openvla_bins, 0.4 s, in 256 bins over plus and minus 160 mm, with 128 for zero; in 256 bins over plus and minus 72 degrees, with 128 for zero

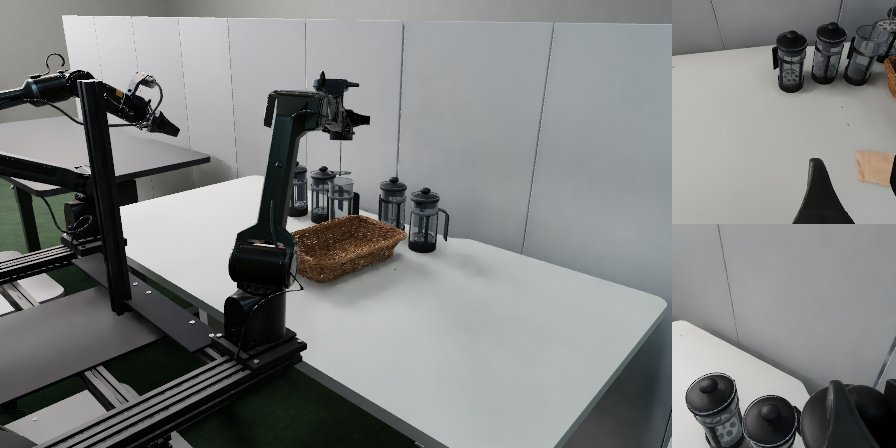R 13 -259 1420, 15 -3 99, 99 7 -15, 25. L -401 -229 1327, 68 32 66, 59 30 -75, 42. Camera 558, 1 -94 -35

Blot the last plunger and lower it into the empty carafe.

131 141 150 128 128 128 0 128 128 128 128 128 128 110
